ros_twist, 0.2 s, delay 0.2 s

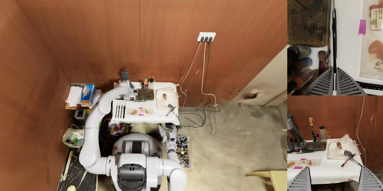R 355 -247 154, 93 3 -38, 1 -100 -5, 119. L 655 93 47, 14 -4 -99, -99 -6 -14, 4. Camera -115 -44 1391, 52 0 -85, 2 -100 2

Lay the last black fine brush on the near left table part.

right_twist: {linear: {x: 0.000, y: 0.000, z: 0.000}, angular: {x: 0.00, y: 0.00, z: 0.00}}
right_gripper: {position: 0.119}
left_twist: {linear: {x: 0.002, y: 0.000, z: 0.001}, angular: {x: 0.00, y: 0.00, z: 0.00}}
left_gripper: {position: 0.000}
